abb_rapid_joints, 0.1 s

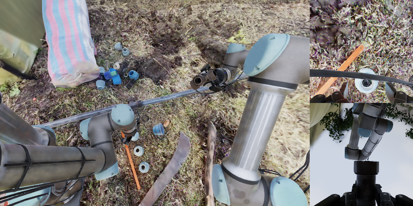R joints 80 -39 85 -4 -56 -226, 416 -187 328, -50 66 55, -86 -43 -27, 34. L joints 21 -75 145 -160 -90 -314, 244 128 48, 0 0 -100, 91 -42 0, 70. Camera 53 3 872, 42 2 -91, 3 -100 0
T_ROB_R: MoveAbsJ [79.7,-38.6,85.3,-4.4,-55.6,-225.7], vmax, fine, tool0;
T_ROB_R: g_MoveTo 34.2;
T_ROB_L: MoveAbsJ [20.7,-75.1,145.1,-159.7,-90.3,-314.3], vmax, fine, tool0;
T_ROB_L: g_MoveTo 70.4;

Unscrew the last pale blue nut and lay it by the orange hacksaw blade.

T_ROB_R: g_MoveTo 0.0;
T_ROB_L: MoveAbsJ [20.7,-80.1,144.2,-153.7,-90.3,-314.3], vmax, fine, tool0;
T_ROB_L: g_MoveTo 87.6;
